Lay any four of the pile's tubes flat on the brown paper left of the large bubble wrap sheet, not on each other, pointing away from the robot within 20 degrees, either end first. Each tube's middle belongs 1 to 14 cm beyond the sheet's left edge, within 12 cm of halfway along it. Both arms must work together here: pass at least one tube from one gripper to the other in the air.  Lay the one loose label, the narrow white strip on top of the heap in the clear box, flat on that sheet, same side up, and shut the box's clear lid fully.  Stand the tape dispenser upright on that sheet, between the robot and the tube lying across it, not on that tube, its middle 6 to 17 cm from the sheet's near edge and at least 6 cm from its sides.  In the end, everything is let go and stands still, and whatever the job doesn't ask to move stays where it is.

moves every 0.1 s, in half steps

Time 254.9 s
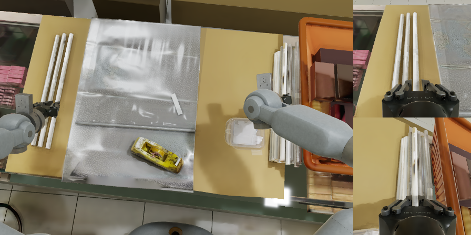C571 R592774363547578540588453490013e609665279 L392786366504578562600501493024e372648272

R490484503 L502496498
R490484503 L502496498
R491486505e486478504 L502496498
R493486505e485476506 L502496498
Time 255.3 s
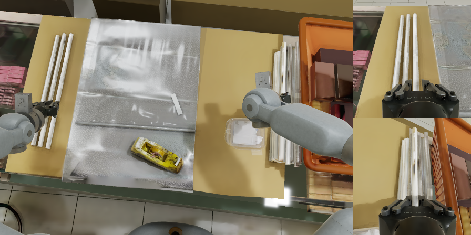C571 R590772363547579540588453490013e608663279 L392785366504578562600501493024e372647271

R495486505 L502498498
R496490503
R496496503 L502496498500500500536
R499496504 L500492498500500500536
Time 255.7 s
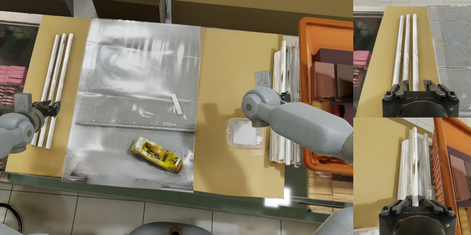C571 R590771364547579541588453490013e607661280 L392784365504578562600501493042e372647271

R498496502 L500490498500500500526
R500496502e490486503 L500490500500500500509
R500496502e488484504 L502492500
R501496504 L502492500
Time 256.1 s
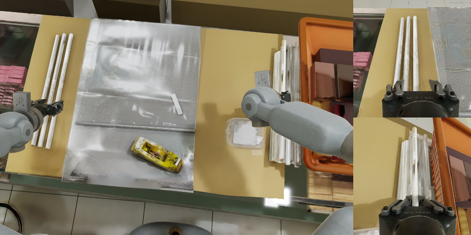C571 R590770364547578541587453490013e606659280 L392782366504578562600501493059e372645270

L502492498
L502492498
L502496498
hold
